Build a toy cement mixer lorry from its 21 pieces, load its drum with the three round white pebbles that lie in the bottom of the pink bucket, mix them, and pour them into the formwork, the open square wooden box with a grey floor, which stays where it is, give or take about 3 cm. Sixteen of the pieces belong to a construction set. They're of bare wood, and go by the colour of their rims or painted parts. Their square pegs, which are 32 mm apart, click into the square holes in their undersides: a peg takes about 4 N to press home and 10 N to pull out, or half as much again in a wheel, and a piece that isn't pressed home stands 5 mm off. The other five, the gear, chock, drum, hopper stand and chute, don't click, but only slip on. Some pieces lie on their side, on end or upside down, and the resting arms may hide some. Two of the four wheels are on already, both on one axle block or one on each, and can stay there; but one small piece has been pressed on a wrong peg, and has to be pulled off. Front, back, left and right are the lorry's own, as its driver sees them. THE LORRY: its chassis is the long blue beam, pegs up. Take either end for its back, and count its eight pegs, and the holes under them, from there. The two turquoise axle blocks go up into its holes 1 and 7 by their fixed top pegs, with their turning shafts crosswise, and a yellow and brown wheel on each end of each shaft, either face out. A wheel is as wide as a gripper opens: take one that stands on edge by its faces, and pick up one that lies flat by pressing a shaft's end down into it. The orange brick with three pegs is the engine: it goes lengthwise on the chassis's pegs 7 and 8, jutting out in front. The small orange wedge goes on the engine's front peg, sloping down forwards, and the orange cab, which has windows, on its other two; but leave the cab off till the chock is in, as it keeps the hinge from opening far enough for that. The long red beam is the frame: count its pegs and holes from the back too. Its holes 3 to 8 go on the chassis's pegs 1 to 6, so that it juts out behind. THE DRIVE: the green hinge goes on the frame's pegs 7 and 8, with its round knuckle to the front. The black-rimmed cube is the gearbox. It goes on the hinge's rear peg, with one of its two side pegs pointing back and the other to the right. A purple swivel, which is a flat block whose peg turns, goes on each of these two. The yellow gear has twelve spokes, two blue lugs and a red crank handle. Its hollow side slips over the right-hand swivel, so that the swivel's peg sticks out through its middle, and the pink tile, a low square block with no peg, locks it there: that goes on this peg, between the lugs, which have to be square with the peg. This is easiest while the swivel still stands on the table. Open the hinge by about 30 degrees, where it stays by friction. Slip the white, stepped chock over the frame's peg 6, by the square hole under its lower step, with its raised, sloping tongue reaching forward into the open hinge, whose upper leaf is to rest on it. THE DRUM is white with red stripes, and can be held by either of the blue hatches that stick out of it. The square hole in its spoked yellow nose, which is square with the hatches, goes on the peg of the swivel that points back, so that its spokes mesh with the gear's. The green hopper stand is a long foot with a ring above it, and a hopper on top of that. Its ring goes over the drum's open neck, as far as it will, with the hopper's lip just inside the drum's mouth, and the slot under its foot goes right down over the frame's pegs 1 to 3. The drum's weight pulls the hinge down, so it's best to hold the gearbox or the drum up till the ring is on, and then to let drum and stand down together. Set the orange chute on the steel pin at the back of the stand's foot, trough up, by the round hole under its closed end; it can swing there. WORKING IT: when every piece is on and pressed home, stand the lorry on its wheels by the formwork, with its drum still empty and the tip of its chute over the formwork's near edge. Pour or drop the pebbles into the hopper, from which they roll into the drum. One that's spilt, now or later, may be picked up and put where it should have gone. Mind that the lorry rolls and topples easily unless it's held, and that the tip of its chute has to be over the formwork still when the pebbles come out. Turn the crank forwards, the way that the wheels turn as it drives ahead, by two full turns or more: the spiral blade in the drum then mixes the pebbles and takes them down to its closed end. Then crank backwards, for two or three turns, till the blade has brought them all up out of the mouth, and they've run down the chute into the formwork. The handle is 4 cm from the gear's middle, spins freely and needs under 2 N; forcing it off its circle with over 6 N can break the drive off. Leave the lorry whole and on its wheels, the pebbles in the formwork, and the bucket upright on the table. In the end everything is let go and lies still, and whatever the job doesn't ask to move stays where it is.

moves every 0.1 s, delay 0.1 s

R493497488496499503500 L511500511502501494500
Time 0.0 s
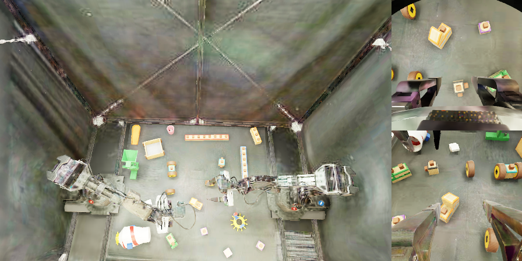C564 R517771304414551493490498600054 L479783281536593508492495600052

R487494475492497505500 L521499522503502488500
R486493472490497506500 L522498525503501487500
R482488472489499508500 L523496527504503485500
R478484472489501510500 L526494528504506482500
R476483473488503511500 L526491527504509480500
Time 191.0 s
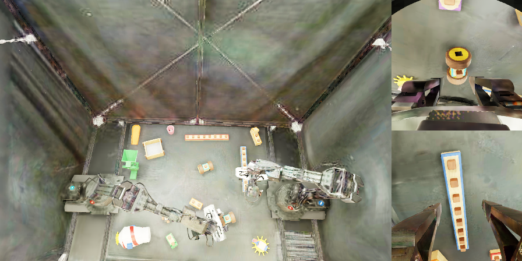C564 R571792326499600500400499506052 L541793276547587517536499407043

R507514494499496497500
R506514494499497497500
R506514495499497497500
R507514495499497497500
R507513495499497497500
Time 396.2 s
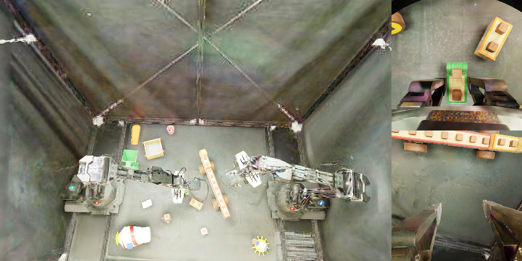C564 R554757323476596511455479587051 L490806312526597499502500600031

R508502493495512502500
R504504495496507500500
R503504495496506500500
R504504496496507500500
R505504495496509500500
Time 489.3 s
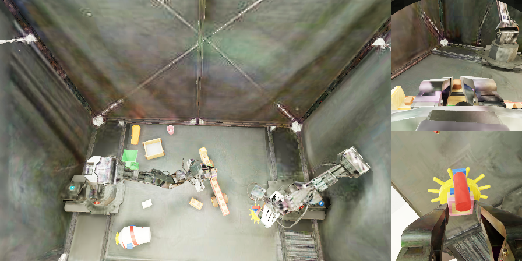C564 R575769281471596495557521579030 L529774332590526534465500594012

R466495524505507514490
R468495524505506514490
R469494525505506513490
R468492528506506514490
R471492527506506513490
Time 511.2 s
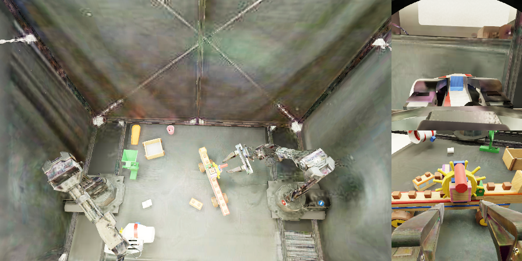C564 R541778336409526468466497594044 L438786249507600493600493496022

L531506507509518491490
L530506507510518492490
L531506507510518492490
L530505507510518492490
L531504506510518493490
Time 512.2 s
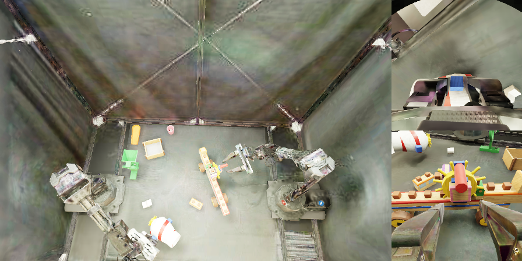C564 R541778336409526468466497594044 L462791255529595515577486438022

L529502505512518495490
L529502505513518495490
L528501504513518496490
L525504503512516497490
L522505503510513497490
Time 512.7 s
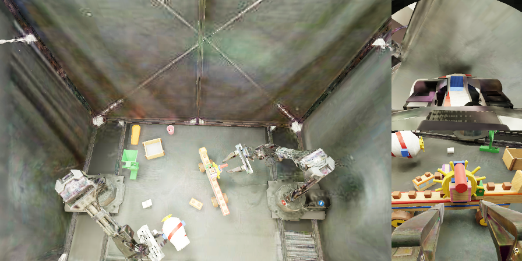C564 R541778336409526468466497594044 L471792257538590522558495419022

L516504502506509497490
L510505501503505498490
L506507501
L504508502
L503509503
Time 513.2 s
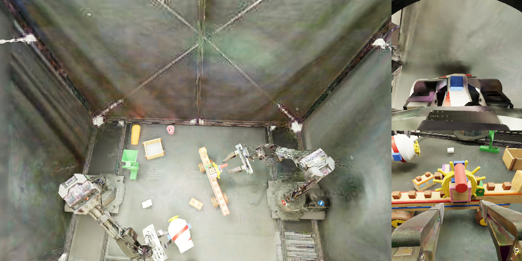C564 R541778336409526468466497594044 L476795257543587523549499413022

L502510504502500500490
L501510504
L501508504
L500505504
L500503504
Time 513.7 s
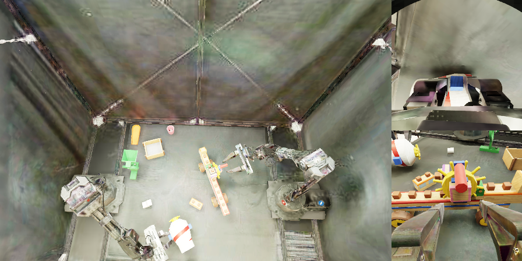C564 R541778336409526468466497594044 L476798257543587524549500413022

L500502504
L500502504
L500502504
L500502503
L500501502
hold
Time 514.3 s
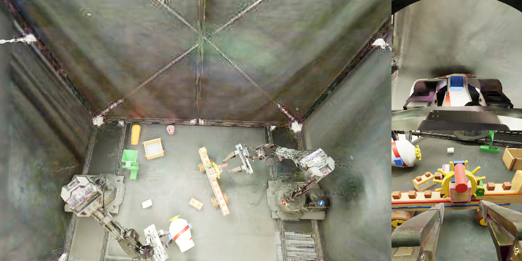C564 R541778336409526468466497594044 L476798258543587525549501413022

hold
L500502500
L500504500
L500505500
L500505500
L500505500
L500506499
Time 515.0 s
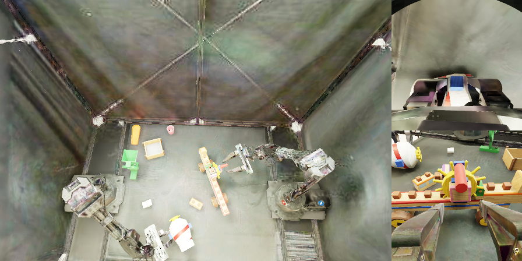C564 R541778336409526468466497594044 L476800258543587525549501413022

L500505499
L499505499
L498505500
L500500500
L500500500500500500490
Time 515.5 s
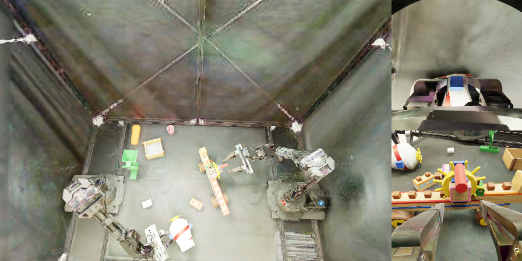C564 R541778336409526468466497594044 L477801258544586525549500413022

hold
hold
L500500500500500500514
L500500500500500500514
L500500500500500500512
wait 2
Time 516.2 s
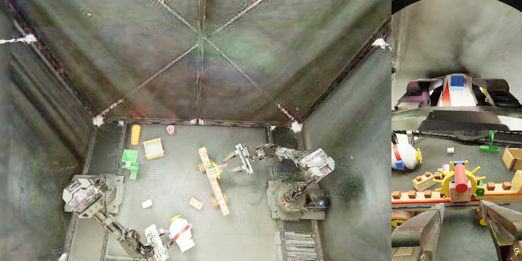C564 R541778336409526468466497594044 L477801258544586525549500413034

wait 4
L495490497
L490480494
L486470500500497499500
L484465506500496498500
L482462523501491497505
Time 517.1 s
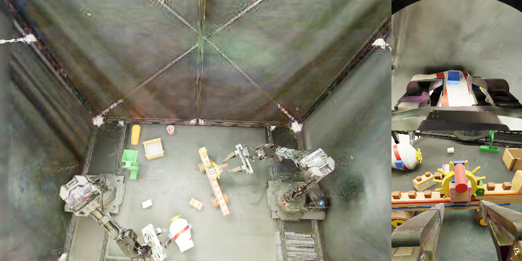C564 R541778336409526468466497594044 L473794260542586528553501415035

L479462537502487498505
L479467538502486498506
L480473537502487498500
L481476535502488498500
L487485522502492499500
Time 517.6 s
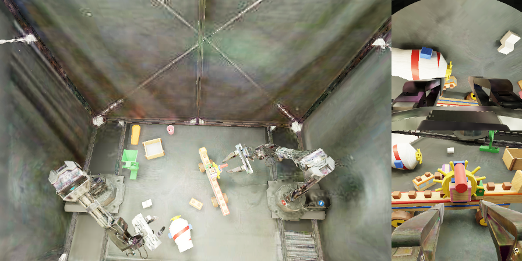C564 R541778336409526468466497594044 L465782274539584538567503426041

L487486521502492499500
L483484525502491498500
L479481532502489498500
L486486522501493499500
L485488522501492499500
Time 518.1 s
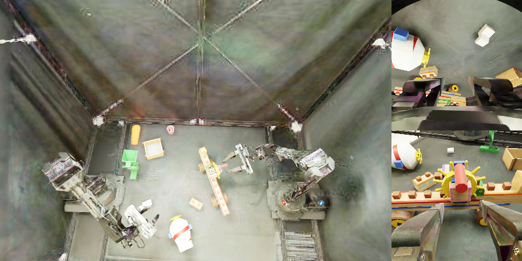C564 R541778336409526468466497594044 L459775285535582546577503436042

L481488525502491499500
L477486532503489499500
L484491521502492499500
L485493523502492499500
L482494528502490499500
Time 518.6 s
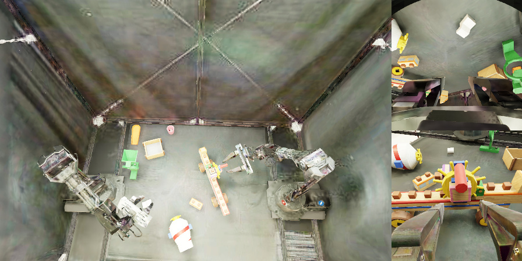C564 R541778336409526468466497594044 L451770295530580552584504446042

L478493534503488498500
L485495523503492499500
L484497522503492499500
L480498527503490499500
L476497533503488498500
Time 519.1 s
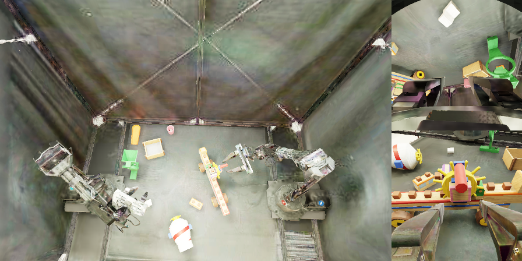C564 R541778336409526468466497594044 L444768307524578558591503459042

L483498523503492499500
L482499522503491499505
L477500525504490499505
L472500531504487499500
L481499521503492500500
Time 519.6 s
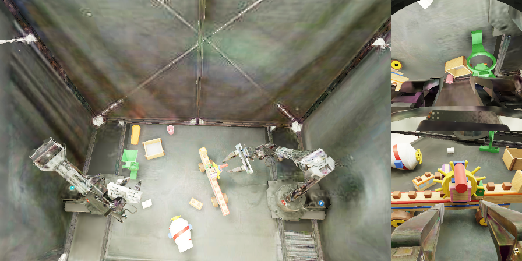C564 R541778336409526468466497594044 L434768318516575564597501475046

L482501520504492500500
L482503519504492500500
L481503520504492500500
L483503517503493500500
L489502511502495500500
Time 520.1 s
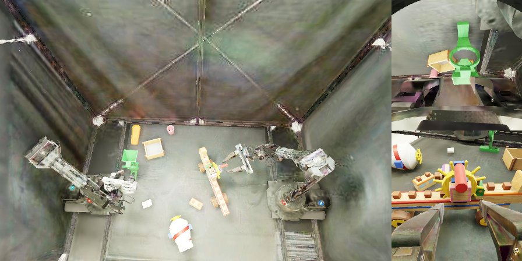C564 R541778336409526468466497594044 L425768328508573568599500488046

L493504510502497500500
L495505510502498501500
L497506509
L498505508
L498505507502500501500
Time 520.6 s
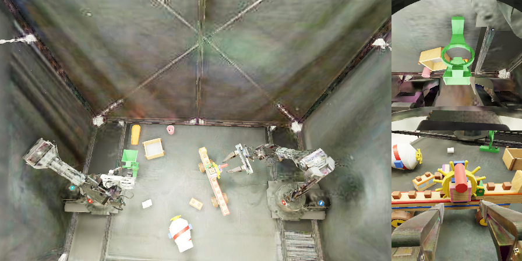C564 R541778336409526468466497594044 L422770332506572569600499493046

L498505507
L498505507
L499504505501499502500
L499502503
hold
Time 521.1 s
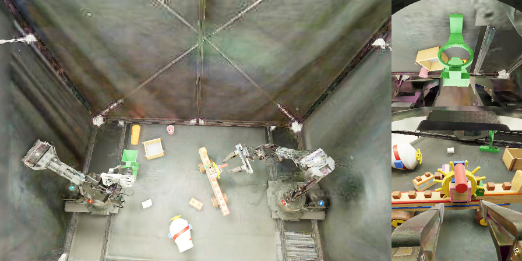C564 R541778336409526468466497594044 L421772334505572569600499495046

hold
hold
L501505504502501502500
L502508508502501502500
L501506506
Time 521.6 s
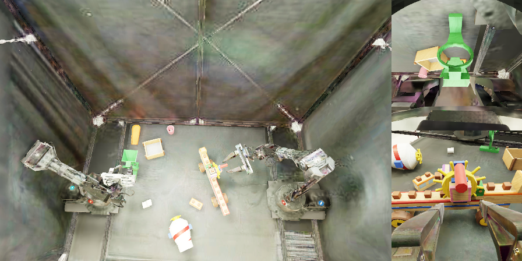C564 R541778336409526468466497594044 L422773335504571570600500494046

L501506507
L501506507
L501507507
L500506506
L500506506
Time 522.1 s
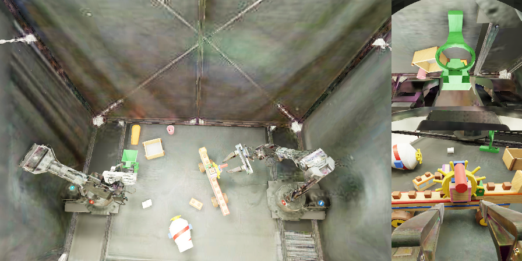C564 R541778336409526468466497594044 L422776338504571571600501494046

L501506507
L501505506500501501500
L500503503
hold
hold
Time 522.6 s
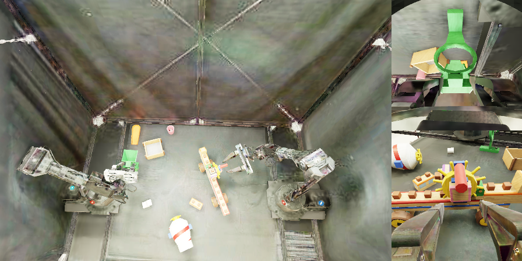C564 R541778336409526468466497594044 L422778340504571570600501494046

hold
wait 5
L501500500500500500460
L501500500500500500460
L501500500500500500468
L500500500500500501477
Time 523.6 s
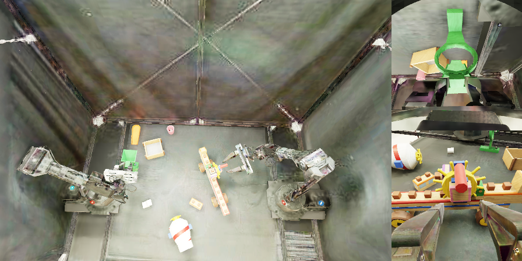C564 R541778336409526468466497594044 L422778340504571570600501493024

L500500500500500500477
L501500500500500500477
hold
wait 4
R500506511508502497484 L500486500500499499490
R500511522515505495484 L499473500500497499490
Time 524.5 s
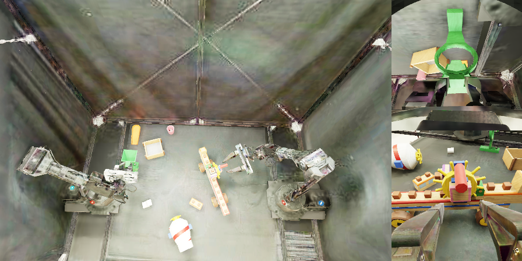C564 R541779337409527469467496594039 L422777340504571571600502493024

R498509531520507494488 L498471503501492496490
R495505536522508494500 L496476506502488494490
R490498539522509495500 L495484509503484492490
R486493540522508496500 L494489510504481490490
R483487540521509497500 L495494508503480489490
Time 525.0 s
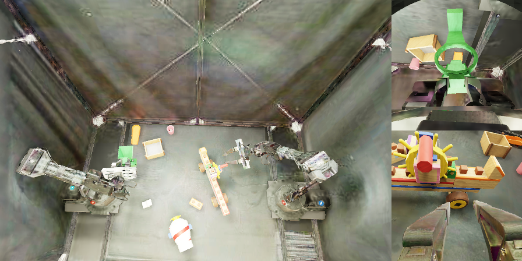C564 R540783351410543490476470592028 L420769342496569573599494511024

R482483539521509497500 L497496506502481489490
R486485527514506498500 L499496503501488493490
R487481527514506499500 L503499497497489492490
R486477531516508499500 L507501493493488490490
R488479525514507499500 L507501494494490492490
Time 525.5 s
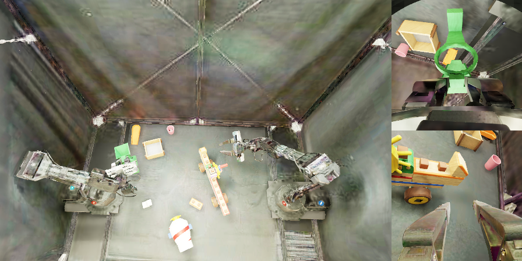C564 R535778365413547511484450585028 L419769343488571569593483533024

R488475525514508499500 L509501492493490491490
R488470529515509499500 L511502489492488490490
R489472525513507500500 L510501490493490491490
R490469524513508500500 L511501490493490491490
R491464526514510500500 L513501489492488490490
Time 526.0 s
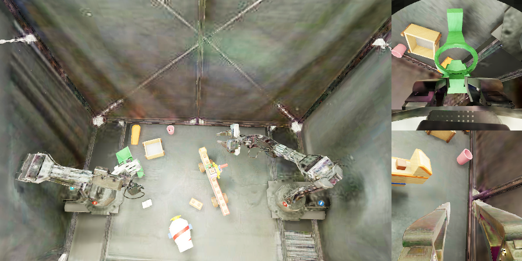C564 R532771375417547530491436576028 L423771339487579560585478548024

R490464522513508500500 L512500490493490491490
R492462521512509500500 L512500491493489491490
R493458522513511500500 L514499490492488490490
R494458520512510501500 L514499491493489490490
R496457516511510501500 L514498491493489491490
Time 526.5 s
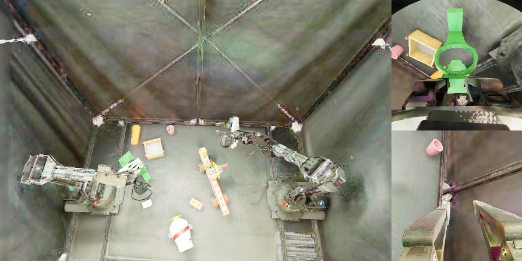C564 R530759385425543550499423564028 L428772335488587548572474564024

R499452516511512500500 L516498490492489490490
R499453514510512500500 L515498490493489490490
R502451511510512501500 L516497491493489491490
R504449509509513501500 L517496491493488491490
R505448507508513501500 L517496492493488491490
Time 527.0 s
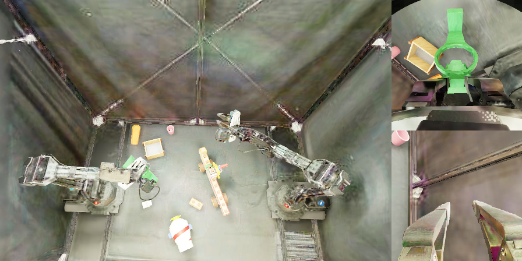C564 R532743391437537568507415553028 L433772331490592537558475578024

R509449502506513501500 L518496492493489490490
R512449499504514500500 L518495492493489490490
R514448496503514500500 L519494492493488490490
R508462496502509502500 L513495494495492493490
R511464491501509502500 L514494495495492493490
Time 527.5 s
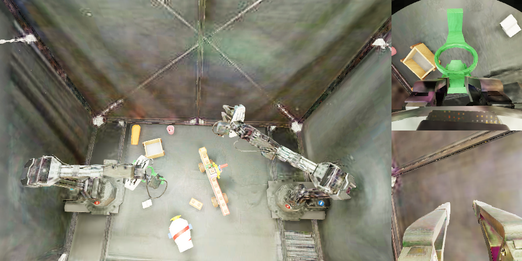C564 R537727391452535580513412546028 L440772328495596527542478588024

R515462487499510500500 L516493495494490492490
R519456482498512499500 L519493494493488491490
R513467487499508500500 L514493496495492493490
R515471484497507500500 L515493496495492493490
R519472479495507499500 L518492495495490492490
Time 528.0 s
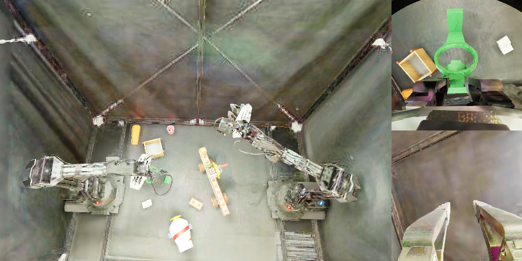C564 R543718386464540584517414548028 L444771326499598519530482594024

R523468473494508499500 L521491495494488491490
R515474480496505500500 L515492496495492493490
R509483475494502498500 L518491496494490491490
R506489468491501496500 L525488495492486489490
R492498467492497496500 L527487496491485489490
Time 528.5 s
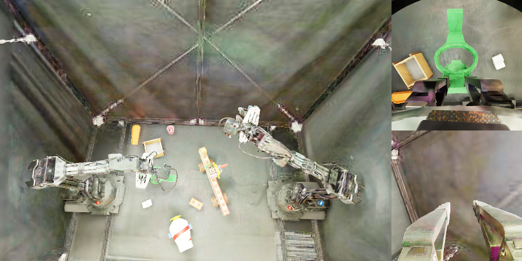C564 R550712374474552581516419557028 L452769325507599510511489599024

R480506472494494496500 L526486497491486489490
R474511478495494496500 L524486498492488490490
R471516479496493496500 L523486498493488490490
R470518479496493496500 L523486499493488491490
R469519478496493496500 L523485499493488490490
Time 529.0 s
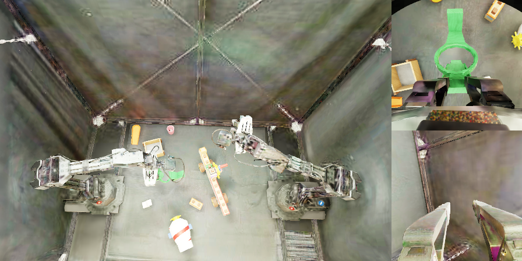C564 R541718363471562573504424565028 L461766324516599501491501600024

R478512485498495497500 L517487499495492492490
R480512484498495497500 L517486500495492492490
R478514481498494497500 L520485500494491492490
R473518475497493496500 L522483502494489491490
R480512482498495497500 L516486502496492493490
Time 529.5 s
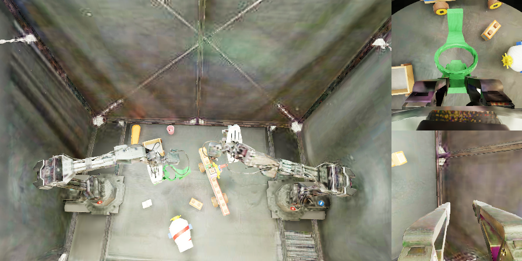C564 R532727354469567567493428569028 L468763324524597495477510597024

R481514482498495497500 L517485502495491492490
R480516481498495497500 L521483502493489491490
R477518478498494497500 L523480503493489490490
R479520487498495498500 L526478506492487489490
R481523498499497498500 L530475507490485488490
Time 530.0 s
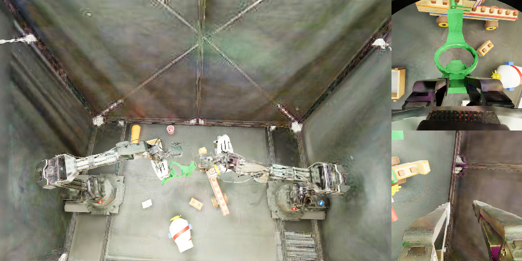C564 R524736346467572561483432571028 L476759326534594491464522591024

R488516503 L532472509489483487490
R494508503 L532470511489483487490
R498501504 L531469512488483487490
R499500503 L531467514488483486490
R500500503 L528468514489485487490
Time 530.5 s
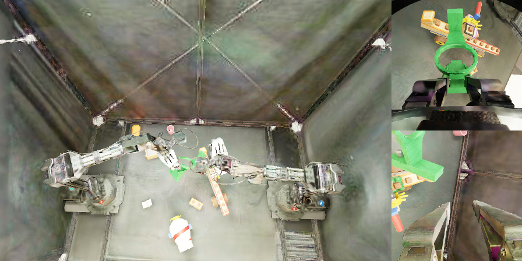C564 R521740346467573560481433571028 L488751331550586485447543573024

R499499503 L524470513491487488490
R499499502 L520473511493489490490
R500499502 L512479506496493492490
R500498501 L510480505497495493490
R500498501 L510480505496495493490
